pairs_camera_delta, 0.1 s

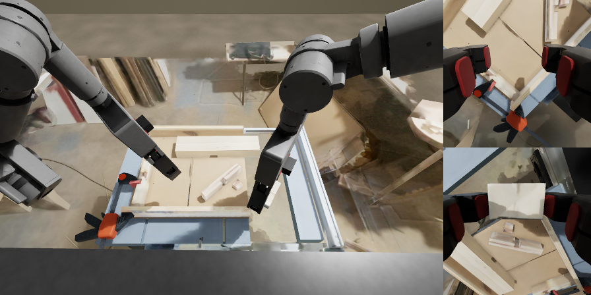R 140 137 677, -1 62 78, -53 66 -53, 77. L -186 42 671, 19 47 86, 63 62 -47, 106. Base. Camera 740, 0 -62 -78

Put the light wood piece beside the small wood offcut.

R: position x=-1 y=+0 z=+2 rotation rx=-0.1 ry=+1.8 rz=+2.0 grip=-12 | L: position x=+0 y=+0 z=+0 rotation rx=+0.1 ry=-0.1 rz=+0.1 grip=+1 | base forward=+0 left=+0 turn_left=+0.0
